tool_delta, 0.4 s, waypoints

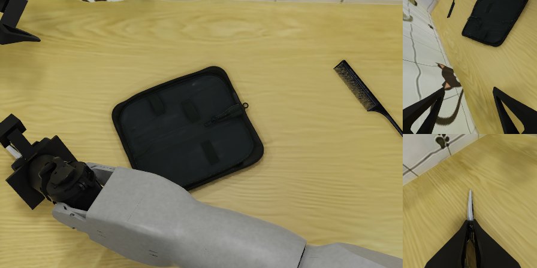R -293 990 305, -59 68 43, 66 10 74, 11. L -247 865 514, 69 73 2, -48 47 -74, 89. Camera 1003, 0 94 34, 100 0 0

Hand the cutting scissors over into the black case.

R503503495498499500489 L500500500500500500501
